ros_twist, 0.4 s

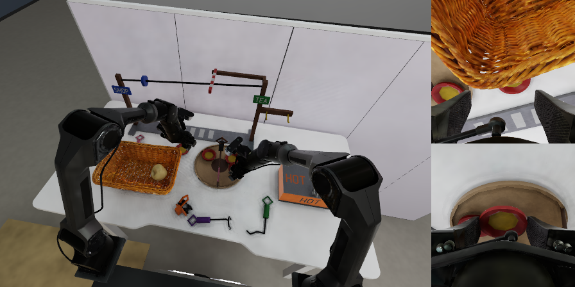R 355 -53 56, 23 37 -90, -85 53 0, 59. L 408 181 85, 21 -7 -98, 34 94 0, 74. Camera -95 -26 758, 62 8 -78, 17 -98 3

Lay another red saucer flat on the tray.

right_twist: {linear: {x: -0.012, y: 0.023, z: -0.012}, angular: {x: 0.00, y: 0.00, z: 0.01}}
right_gripper: {position: 0.018}
left_twist: {linear: {x: 0.000, y: 0.013, z: -0.001}, angular: {x: 0.01, y: 0.00, z: 0.08}}
left_gripper: {position: 0.074}
